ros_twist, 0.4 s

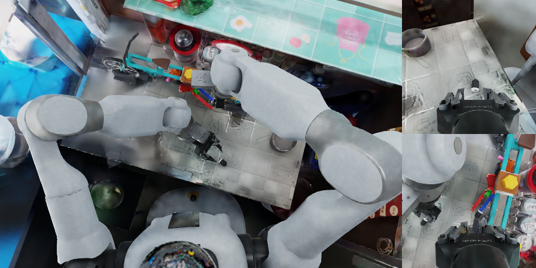R 437 -108 231, 8 7 -99, 99 -12 8, 24. L 274 -113 60, -35 -47 -81, -79 61 -1, 39. Camera 160 -41 1182, 17 -1 -98, -6 -100 0

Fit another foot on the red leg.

right_twist: {linear: {x: -0.003, y: 0.001, z: -0.001}, angular: {x: 0.01, y: 0.01, z: 0.00}}
right_gripper: {position: 0.024}
left_twist: {linear: {x: -0.009, y: -0.003, z: -0.019}, angular: {x: 0.00, y: -0.01, z: -0.12}}
left_gripper: {position: 0.040}
